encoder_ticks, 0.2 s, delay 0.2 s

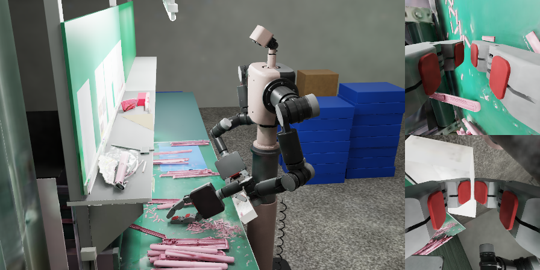R joints -97 106 -143 85 30 -72 -32, 108 88 15, -33 69 -65, -87 4 48, 9. L joints -74 -79 143 -75 86 39 -12, 512 228 19, 84 -17 -51, -48 19 -86, 22. Camera 533 1834 1027, -10 -93 -34, -99 11 0
941,3250,424,3011,2394,1229,1680,9,1202,1153,3676,1191,3032,2491,1915,22

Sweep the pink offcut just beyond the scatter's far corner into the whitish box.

941,3250,424,3011,2394,1229,1680,9,1189,1199,3680,1167,3000,2439,1934,23
